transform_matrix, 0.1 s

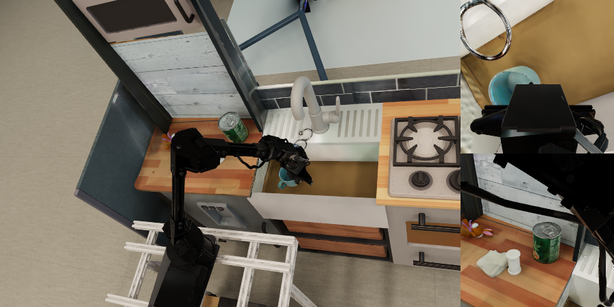R 272 -173 -44, 6 14 -99, -38 -91 -15, 6. Camera -152 -516 860, 41 49 -77, 31 -87 -38
matrix: 0.921 -0.384 0.065 0.272 -0.389 -0.910 0.140 -0.173 0.005 -0.154 -0.988 -0.044; gripper: 0.006

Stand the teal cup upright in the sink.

matrix: 0.913 -0.404 0.064 0.271 -0.409 -0.902 0.143 -0.173 0.000 -0.156 -0.988 -0.054; gripper: 0.000
